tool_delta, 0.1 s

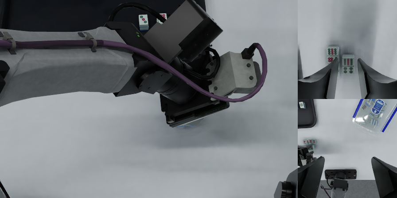R 274 404 386, 0 87 49, 100 0 -1, 87. L 85 673 303, 58 81 6, 9 2 -100, 34. Camera 717, 1 90 43, 100 -1 0

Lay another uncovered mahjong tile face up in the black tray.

R500500500 L493501507499497499501
